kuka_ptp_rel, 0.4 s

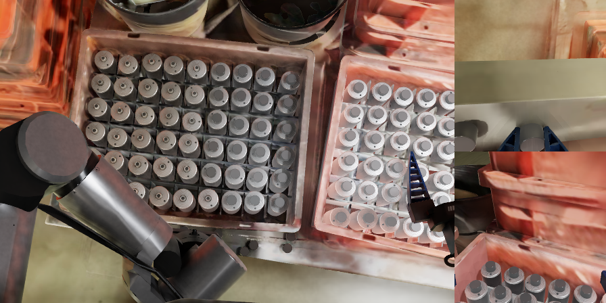R joints 29 -11 -30 -132 97 -46 33, 339 -318 229, 93 25 -27, 27 -96 2, 101. L joints -81 20 -111 -118 -134 -80 -40, 209 65 15, 24 14 -96, 0 99 14, 15. Camera 180 -12 1020, 17 1 -98, 7 -100 0

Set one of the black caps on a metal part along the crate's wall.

L: PTP_REL {A1 -2.98, A2 1.47, A3 3.50, A4 -6.00, A5 3.87, A6 -3.74, A7 -1.67}
L: GRIP(0.0)
